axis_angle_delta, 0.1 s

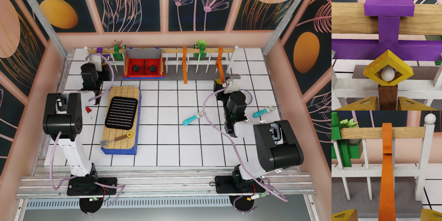R 410 -268 165, 99 -1 -10, -1 -100 0, 48. L 543 304 129, 96 -1 -29, -1 -100 2, 11. Camera -164 1 945, 48 0 -88, -1 -100 0

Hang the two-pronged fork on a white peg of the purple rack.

right position: 0.0 0.0 0.0; gripper: 4.8
left position: 0.1 0.0 -0.2; rotation: -0.69 0.70 0.19 0.5; gripper: 0.0
